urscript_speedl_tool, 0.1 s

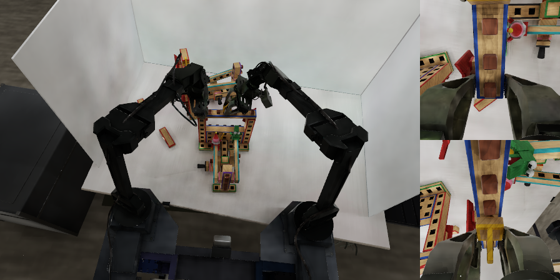R 67 747 565, -54 84 -7, -3 -10 -99, 30. L -21 774 566, 9 100 0, -3 0 -100, 31. Camera 996, 1 87 50, 100 -1 0

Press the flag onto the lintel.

speedl(in_tool([0.020, -0.014, 0.000, 0.15, 0.12, -0.03]), a=5) # right
rq_move(255) # right
speedl(in_tool([0.000, 0.000, 0.004, 0.00, 0.00, 0.00]), a=5) # left
rq_move(255) # left
